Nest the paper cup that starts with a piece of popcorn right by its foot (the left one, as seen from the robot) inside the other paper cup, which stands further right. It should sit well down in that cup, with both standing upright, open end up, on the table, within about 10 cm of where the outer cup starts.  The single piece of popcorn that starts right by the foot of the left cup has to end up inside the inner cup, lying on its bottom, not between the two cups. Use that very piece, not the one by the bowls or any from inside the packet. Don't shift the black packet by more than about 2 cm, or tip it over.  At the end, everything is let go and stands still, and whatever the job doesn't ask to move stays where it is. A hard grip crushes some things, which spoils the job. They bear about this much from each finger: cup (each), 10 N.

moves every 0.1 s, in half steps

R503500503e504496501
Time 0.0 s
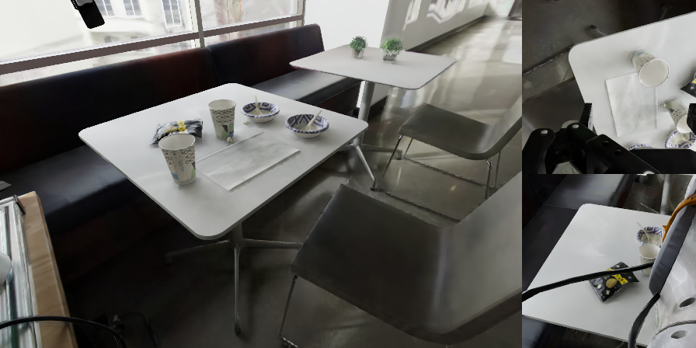C535 R444514358508597524446484582089e332460286

R517502515499500498500e517486507
R536504533499498496500e535470516
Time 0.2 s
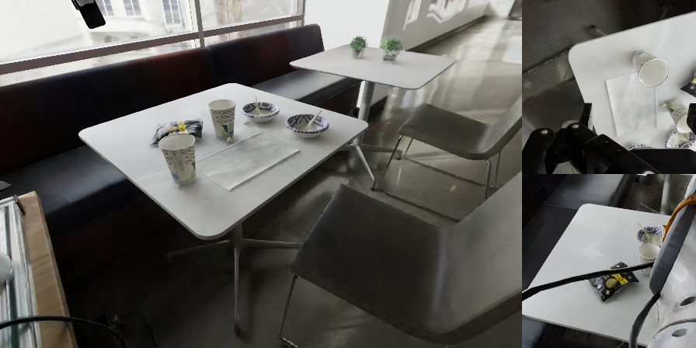C535 R445515358508597524445484582089e333459287

R558510557498496492500e560450529
R579516584495494491500e586432546
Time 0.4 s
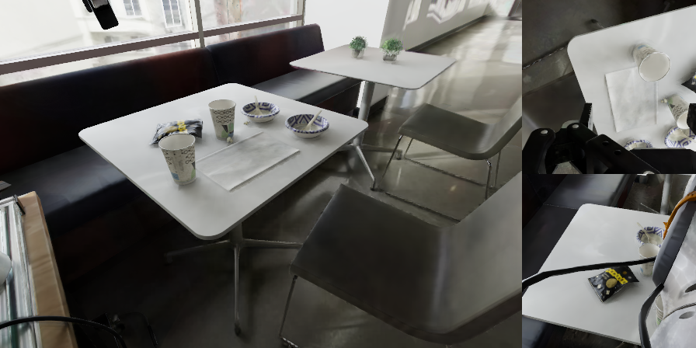C535 R448516362511596524444486582089e336457288

R595524608493492490500e611418565
R608536634492490488500e634412585
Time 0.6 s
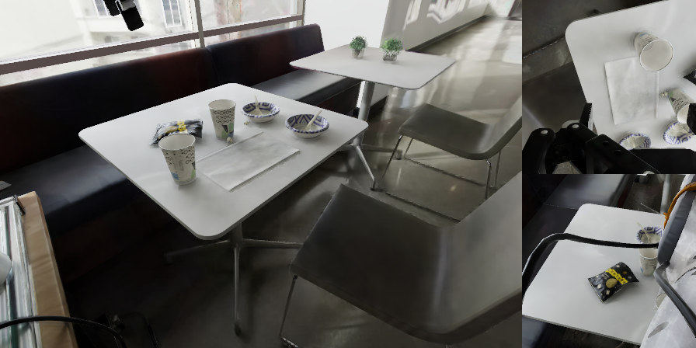C535 R454517370514596524441489580089e342452291

R613552657492488488500e652414607
R609570679492486488500e664422626
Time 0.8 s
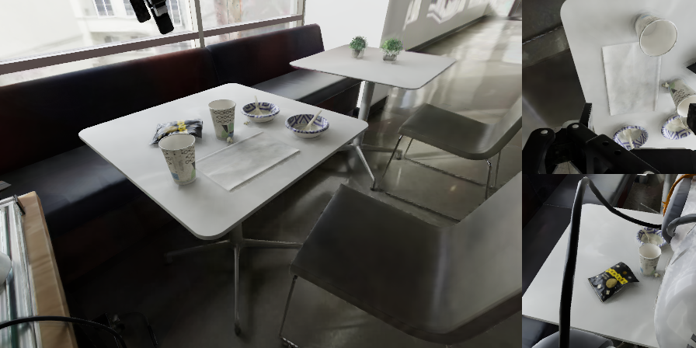C535 R461521381517596523438492578089e352447297

R602588696494484487500e670438645
R590606711496482487500e669456662
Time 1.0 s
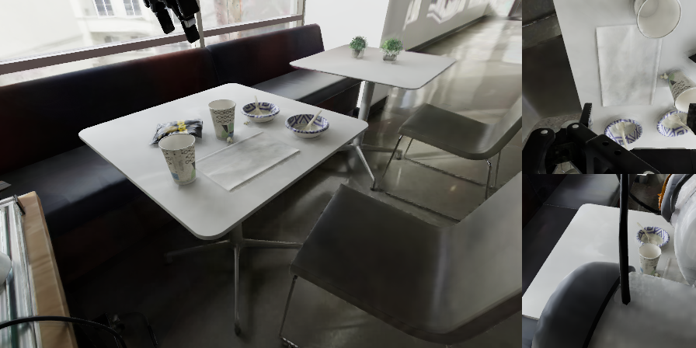C535 R467528394519595523434495575089e363442306

R572624719498480488500e664478672
R551640721500478487500e656502679
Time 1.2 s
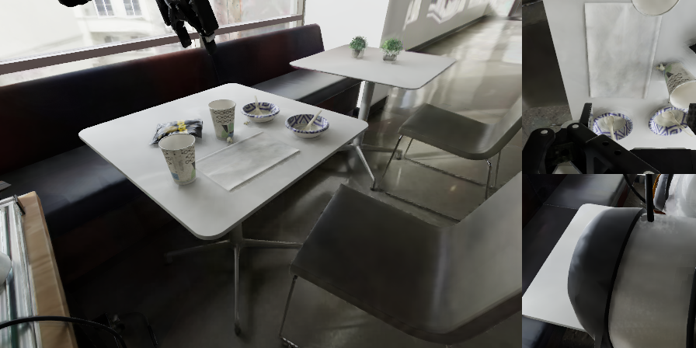C535 R471537410522595524429498571089e374440318

R531650717503478489500e641522680
R511656706504478492500e625540676
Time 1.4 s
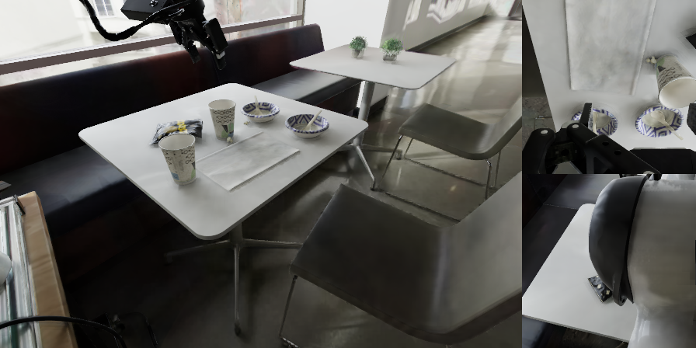C535 R472548425523594526425500566089e383441330

R493654689506480494500e609556665
R482648669506482494500e590564652
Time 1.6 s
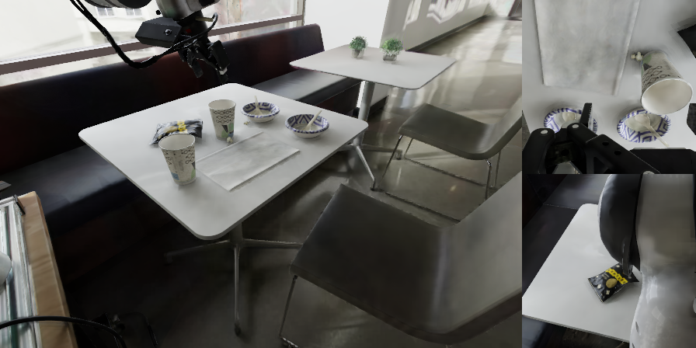C535 R469560439523593528421501561089e391444341

R477634644507484496500e572568633
R475614619507486496500e554564611
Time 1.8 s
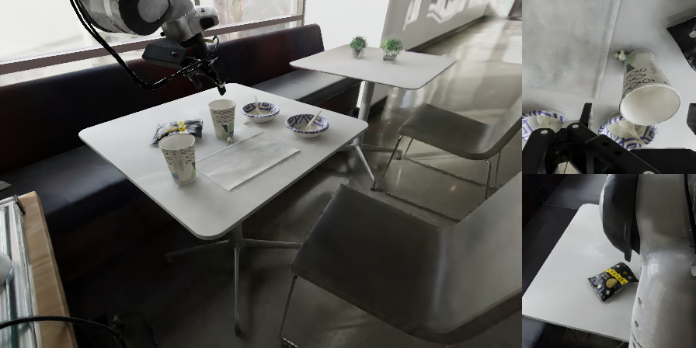C535 R466571448522593531418501557089e396449351

R481588592508490498500e539554584
R491556564506494498500e526540557
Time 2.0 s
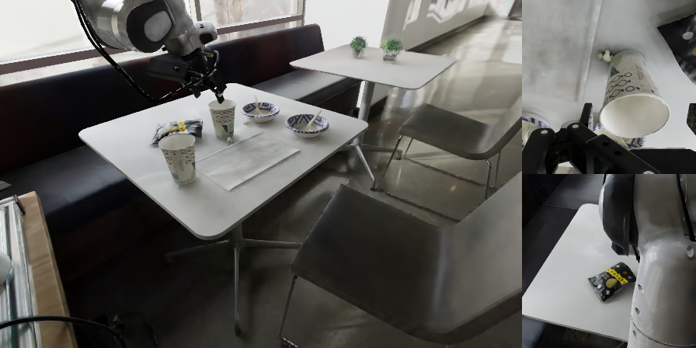C535 R463579455521592532416501554089e399453357

R502524539e516524531
R508502525
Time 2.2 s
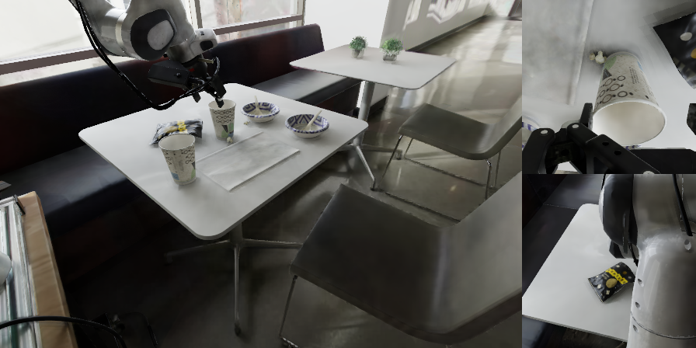C535 R463582457521592533415500553089e400455360

R509490516
R507490510
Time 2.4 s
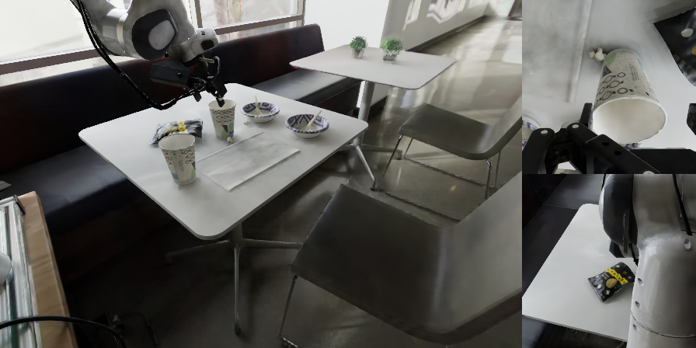C535 R463581458521592533415500553089e400455360

R507492508
R504494507
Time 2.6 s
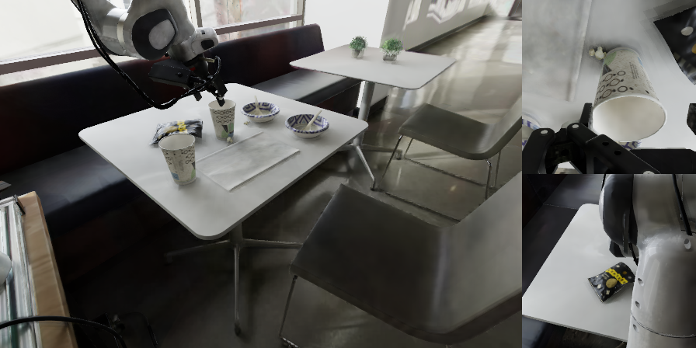C535 R464581458522592533415500553089e400455360

R504494505
R503496503
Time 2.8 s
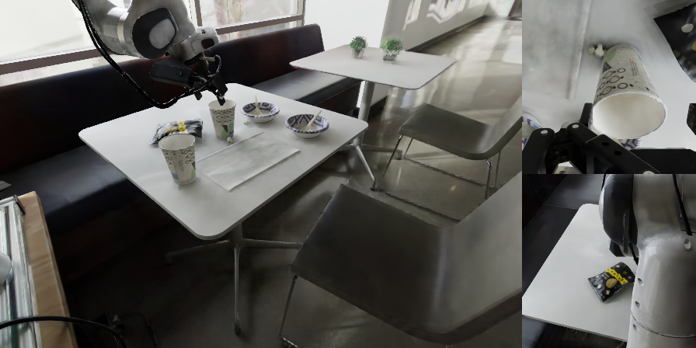C535 R464581458522592534415500553089e400455360

hold
hold
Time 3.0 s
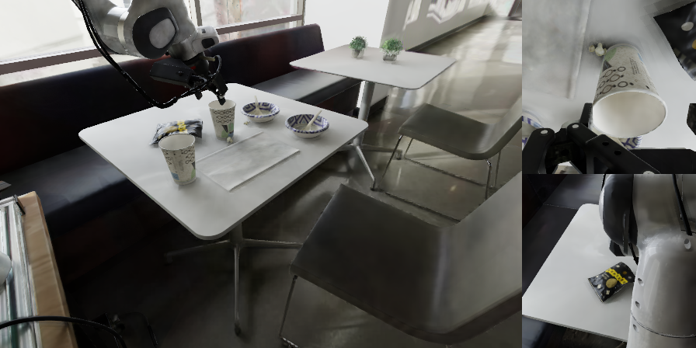C535 R464580458522592534416500554089e400455360

hold
hold
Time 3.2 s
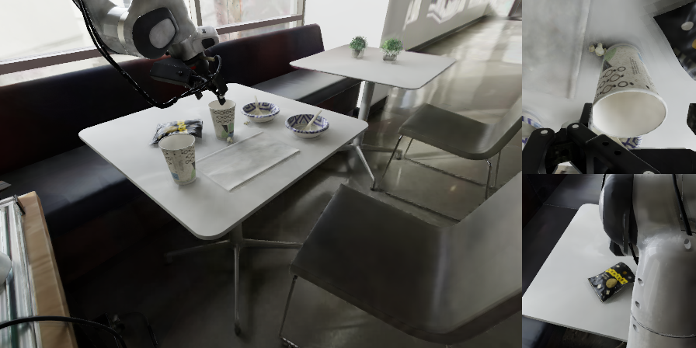C535 R464580458522592534416500554089e400455360

R508520506
R513534508
R519544513
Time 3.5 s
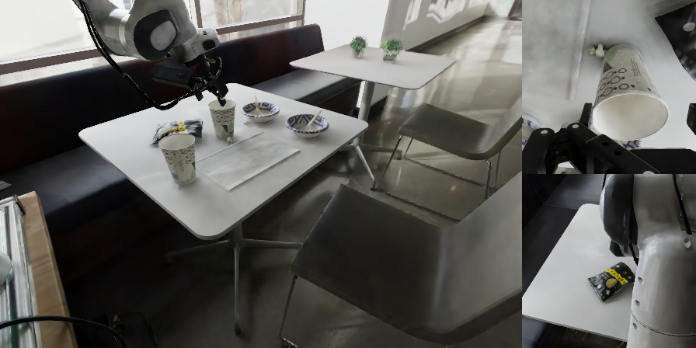C535 R465582459522592534416500554089e401456361

R521546514
R519536513
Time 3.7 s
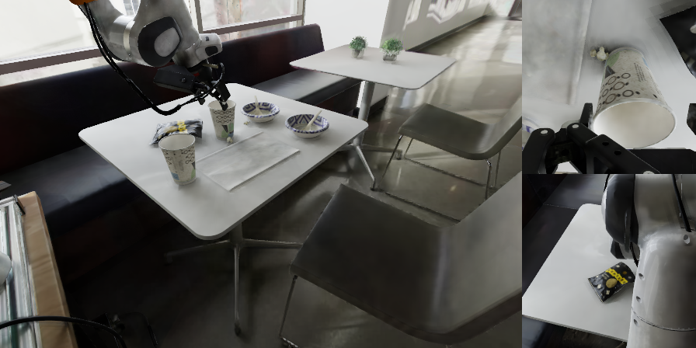C535 R466586459522592533416500555089e403458363

R515528514
R511522513
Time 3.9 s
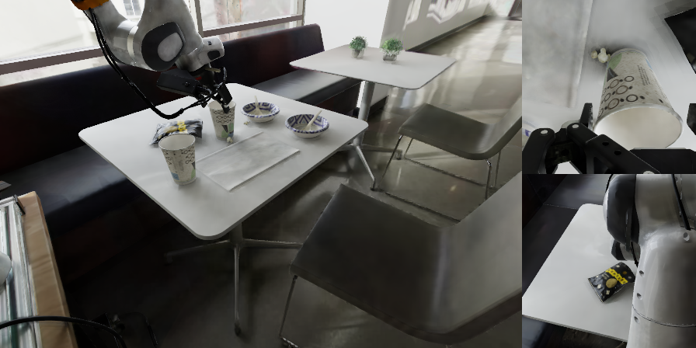C535 R467588460522592533416500555089e404460365

R508520512
R508520512
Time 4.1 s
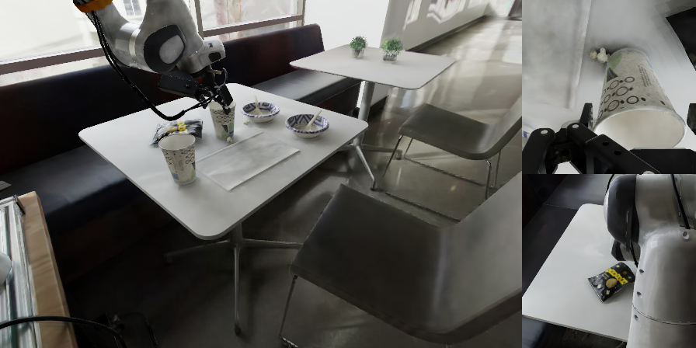C535 R467589461522592534416500555089e404461366

R507520510
R509520510
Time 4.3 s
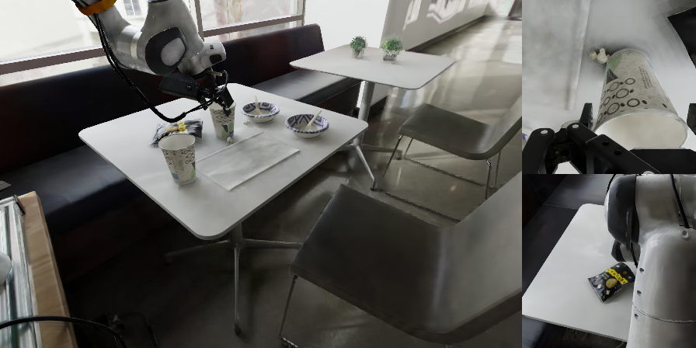C535 R467590461521592534416500555089e405462366

R507516508
R506510506
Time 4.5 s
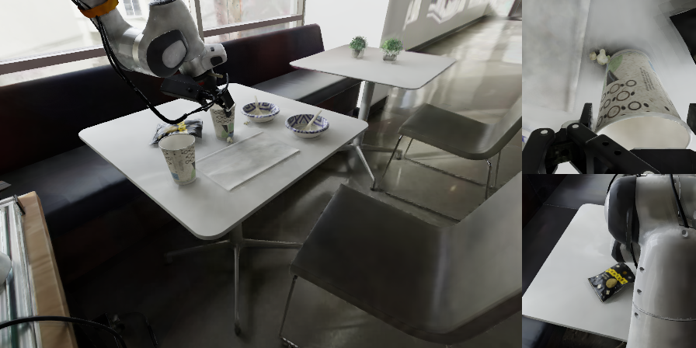C535 R468592461521592534416500555089e406462367

R504506505
R503502503
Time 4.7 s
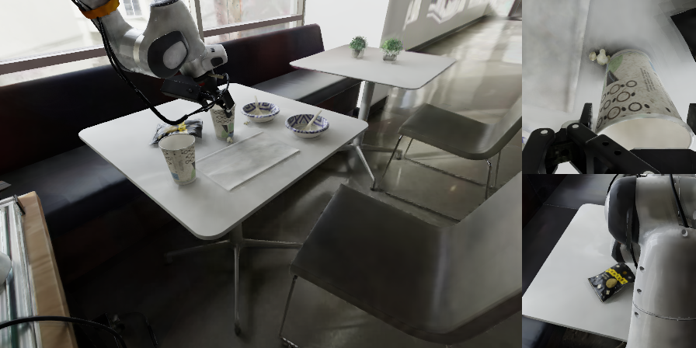C535 R468592462522592534416500555089e406463367

R503502503
hold
hold
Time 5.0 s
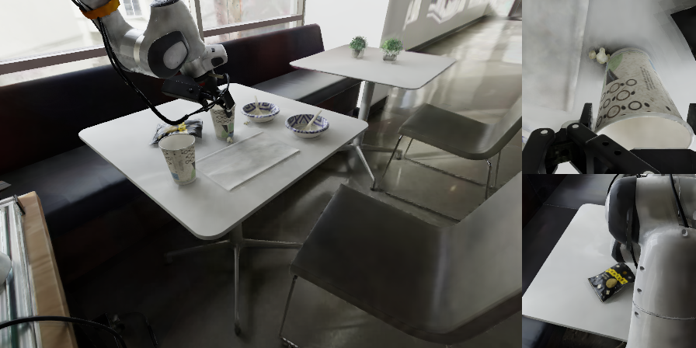C535 R468592462522592534416500555089e406463368

hold
hold
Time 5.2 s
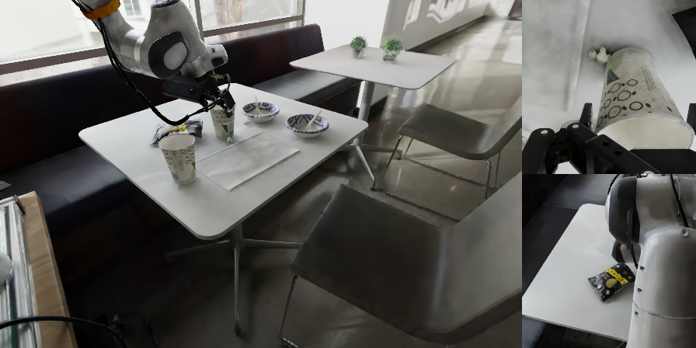C535 R468592462522592534416500554089e406463368

hold
hold
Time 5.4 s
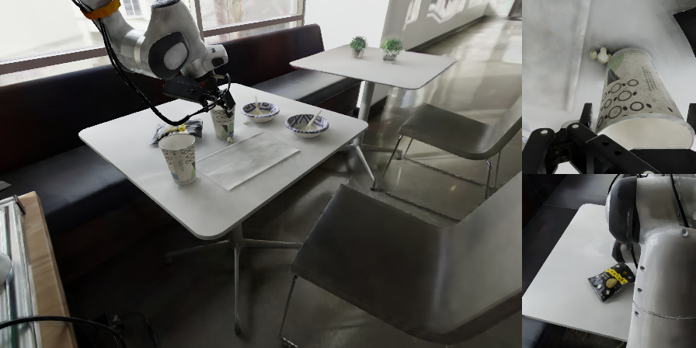C535 R468592462522592534416500554089e406463368

hold
R500498500500502500487
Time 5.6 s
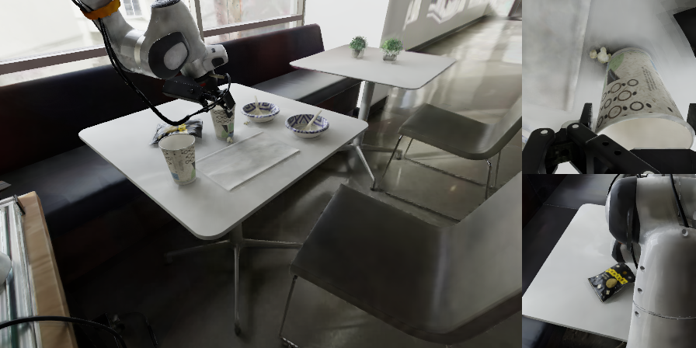C535 R468592462522592534416500554087e406463368

R499498498500502500487
R499498498500500500489
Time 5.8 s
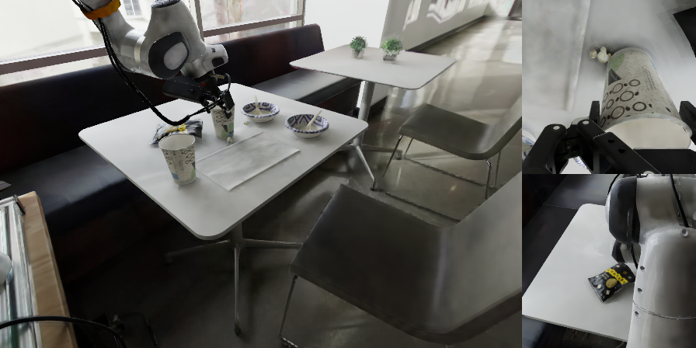C535 R468592462522592534416500554076e406463368

hold
R499476498
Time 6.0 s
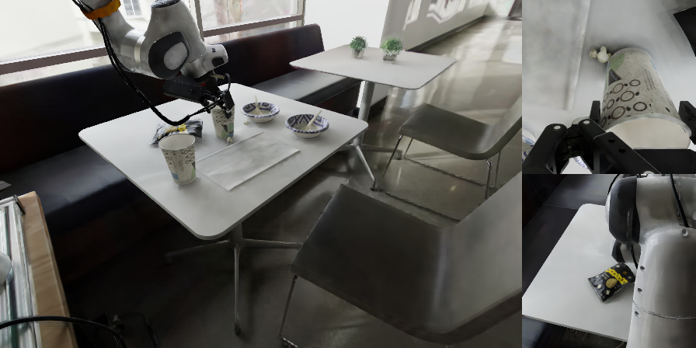C535 R468592462522591534416500554075e406463368

R499454498
R496424493
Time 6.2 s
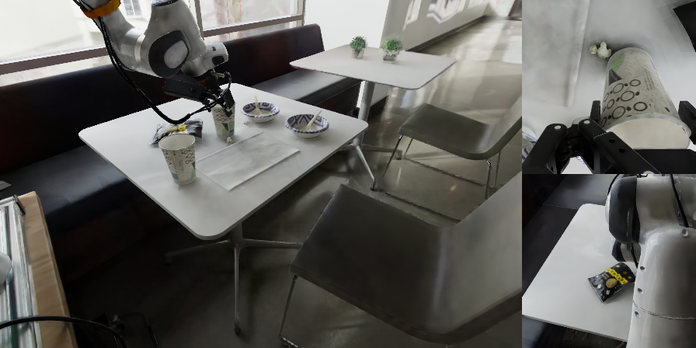C535 R469590463522591535416500554075e406462367

R493398483
R483384468
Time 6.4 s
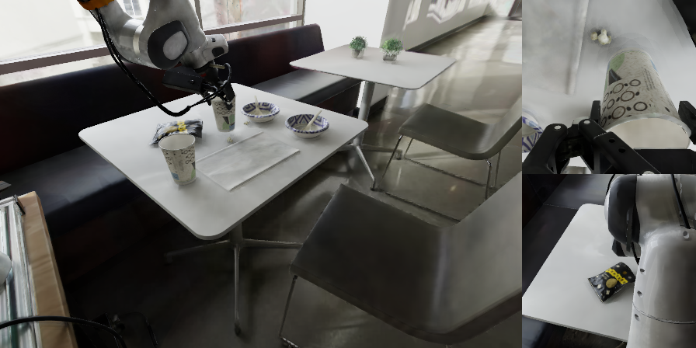C535 R470584464523591536416500554075e404460365

R479380452
R476414451
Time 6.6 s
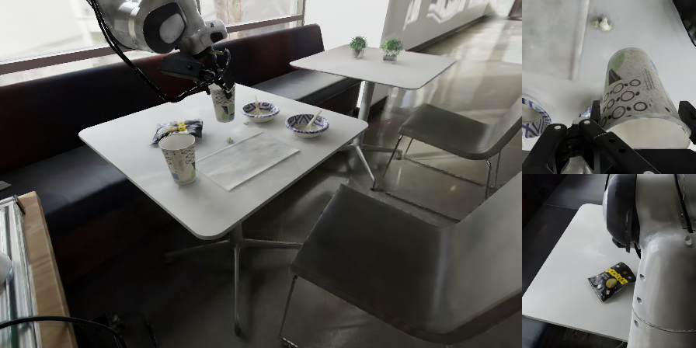C535 R470575463523590536416500554075e402456361

R477448453
R480480462
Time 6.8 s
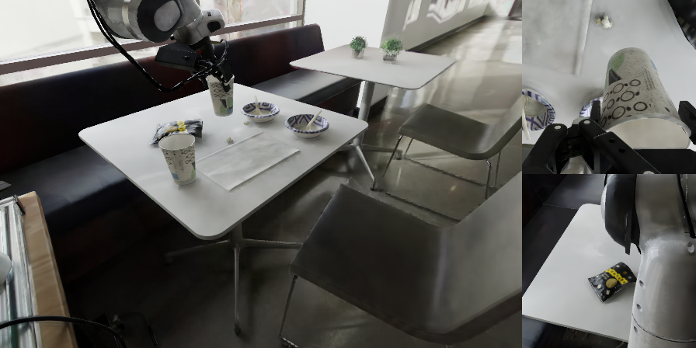C535 R469571462523590536416500554075e400454358

R482498470
R486502475
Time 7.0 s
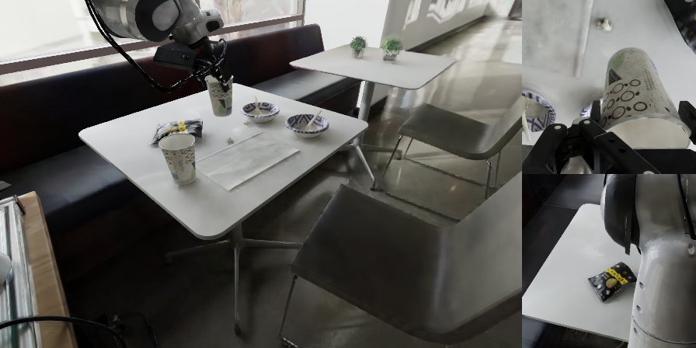C535 R468571461523591535416500554075e399453357

R487498479
R490494482
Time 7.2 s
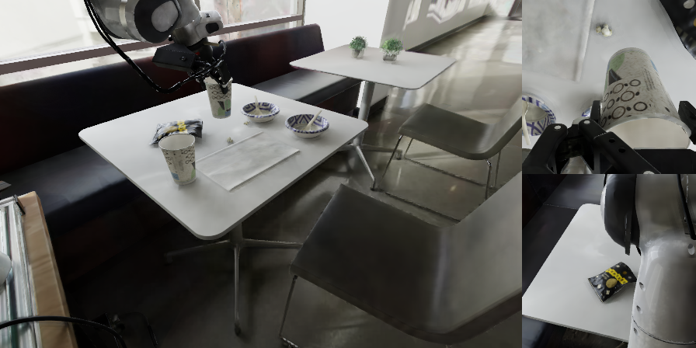C535 R467572460522591535416500554075e399453357

R493490485
R495492491
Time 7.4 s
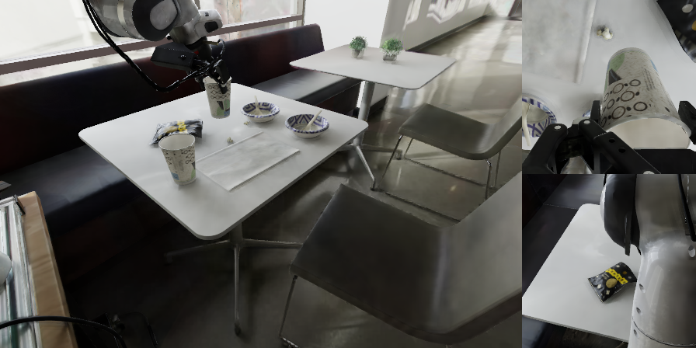C535 R467571458522591534416500554075e399452356

R497496497
hold
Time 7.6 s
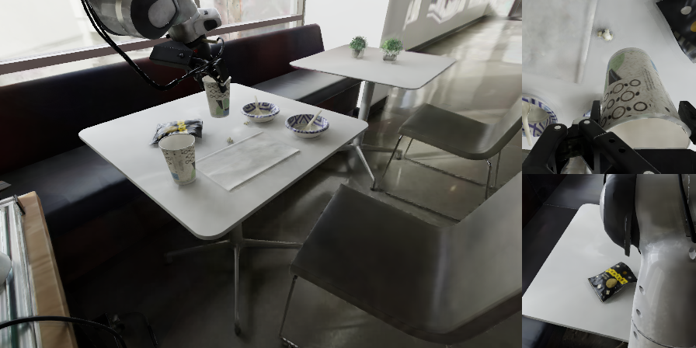C535 R467570458522592534416500554075e398452355

hold
R501504504
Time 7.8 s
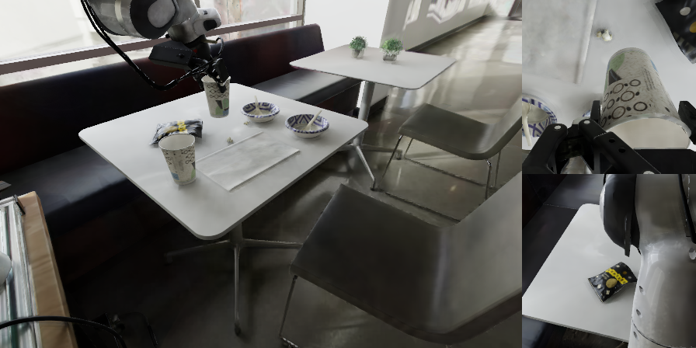C535 R466570458522592534416500554075e398452355

R503502503
R503502503
R503502503
R503502503
R503502503
R503502503
R501502504
R501498496e497498497
R495484472502504499500e486484477
R486466435500506500500e468466445
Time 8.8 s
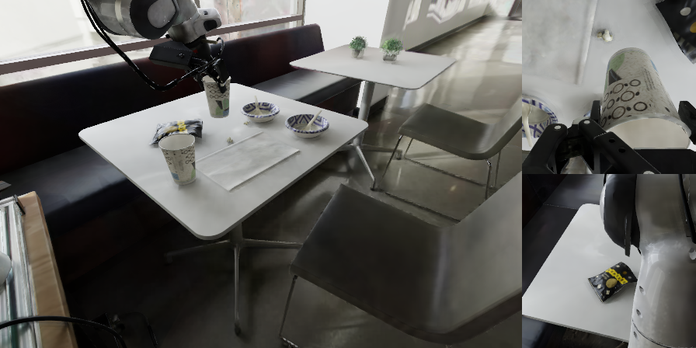C535 R467570457521592534416500554075e398451354

R473446389499508498500e443448407
R455430346501512497500e416434369
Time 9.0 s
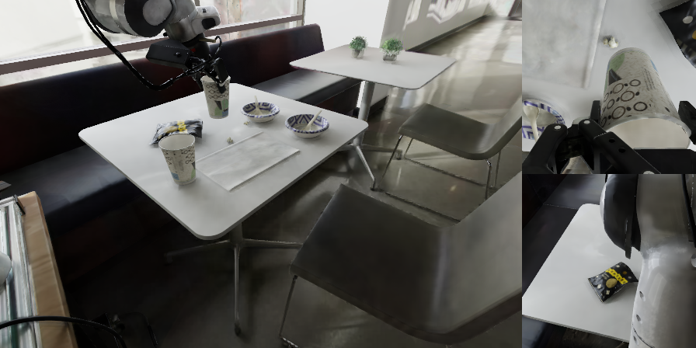C535 R466568451522592533417500556075e395449350

R436424313501514497500e390432338
R417432291501514497500e371440319
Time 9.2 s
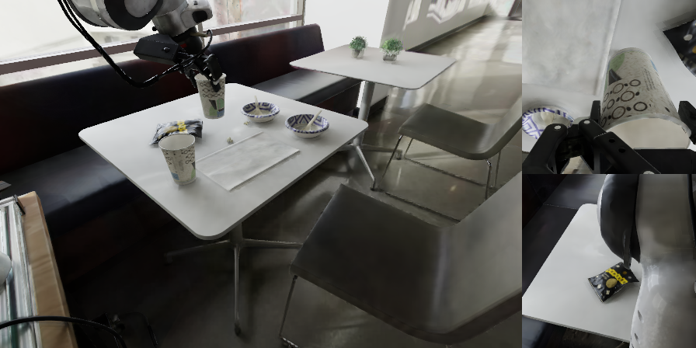C535 R464563439523592532419500558075e390444341

R405448287501514497500e358456312
R399468295502514499500e358476318
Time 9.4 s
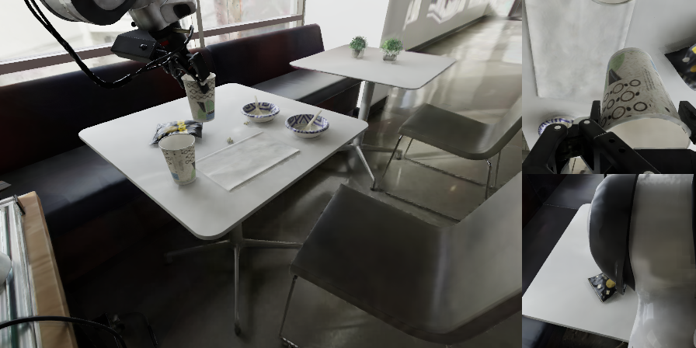C535 R458560425524592531421500561075e381441330

R406484316502514499500e366494335
R418492348504512499500e384506361
